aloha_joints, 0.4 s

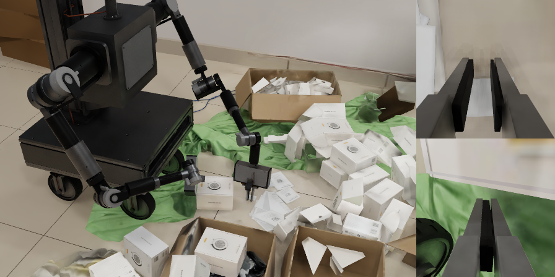R joints 124 -83 -152 -69 65 64 26, 276 53 70, -16 57 -81, 23 -77 -59, 0. L joints -119 -96 149 -50 -30 64 46, 522 99 17, 0 -17 -99, -100 5 -1, 11. Camera 874 -1413 1387, -28 78 -56, 94 34 0
[-2.073, -1.678, 2.605, -0.865, -0.516, 1.121, 0.801, 0.13, 2.166, -1.456, -2.660, -1.211, 1.137, 1.109, 0.458, 0.00]

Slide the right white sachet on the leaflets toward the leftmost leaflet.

[-2.034, -1.673, 2.561, -0.914, -0.399, 1.200, 0.710, 0.14, 2.166, -1.456, -2.660, -1.211, 1.137, 1.109, 0.458, 0.00]
